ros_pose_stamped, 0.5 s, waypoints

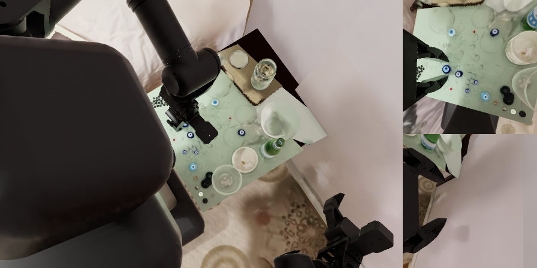R 469 -337 159, 78 22 -59, 27 -96 0, 94. L 212 124 22, 1 0 -100, -98 -19 -1, 40. Camera 137 -102 986, 10 17 -98, 85 -52 0
right_pose: {position: {x: 0.4685, y: -0.3373, z: 0.1595}, orientation: {x: -0.882, y: -0.121, z: -0.450, w: 0.063}}
right_gripper: {position: 0.0944}
left_pose: {position: {x: 0.2118, y: 0.1241, z: 0.0219}, orientation: {x: -0.770, y: 0.638, z: -0.002, w: 0.001}}
left_gripper: {position: 0.0397}

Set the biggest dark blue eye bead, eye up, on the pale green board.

left_pose: {position: {x: 0.2104, y: 0.1242, z: 0.0126}, orientation: {x: -0.770, y: 0.638, z: -0.001, w: 0.001}}
left_gripper: {position: 0.0413}
